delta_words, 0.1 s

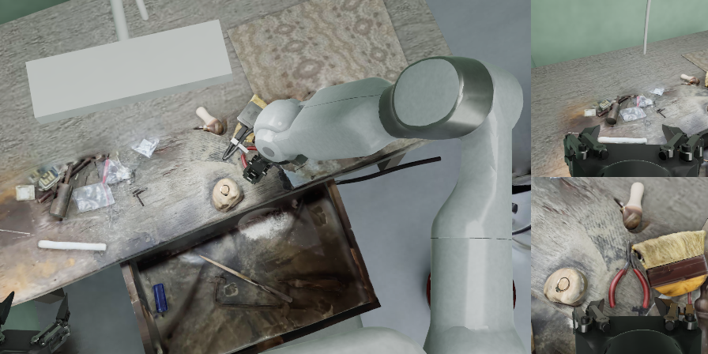R -7 1304 375, -13 99 10, 58 0 81, 75. L -374 1106 89, 3 58 82, 100 -1 -3, 89. Camera 1330, 0 97 25, 100 0 0

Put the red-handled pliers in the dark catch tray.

R left 1 down 4 tipaway 0 open 1
